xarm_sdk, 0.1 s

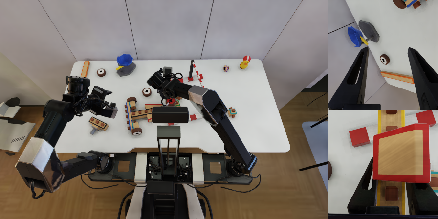R 392 9 74, 70 -4 -71, -4 -100 2, 31. L 222 265 216, 62 -29 -73, -62 40 -68, 48. Camera -173 1 859, 47 3 -88, 3 -100 -2
right.set_servo_cartesian([391.9, 9.4, 73.8, 178.6, -44.9, -1.4])
right.set_gripper_position(274)
left.set_servo_cartesian([222.2, 265.3, 216.5, -137.0, 4.0, -119.0])
left.set_gripper_position(424)

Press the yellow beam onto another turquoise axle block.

right.set_servo_cartesian([408.0, -18.0, 70.9, 178.4, -44.7, -1.9])
right.set_gripper_position(0)
left.set_servo_cartesian([222.3, 265.3, 216.3, -137.1, 4.0, -118.9])
left.set_gripper_position(431)
